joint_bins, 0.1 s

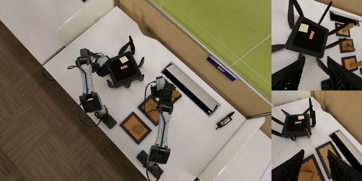R joints 34 104 93 -34 -20 -18, 378 101 214, 35 66 -67, 87 -49 -2, 61. L joints 59 88 80 -78 39 57, 231 411 189, 55 -29 -78, -9 -95 29, 59. Camera 38 -50 1384, 18 18 -97, 71 -70 0

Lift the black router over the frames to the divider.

135 137 138 128 129 129 163 143 133 131 124 132 158 163
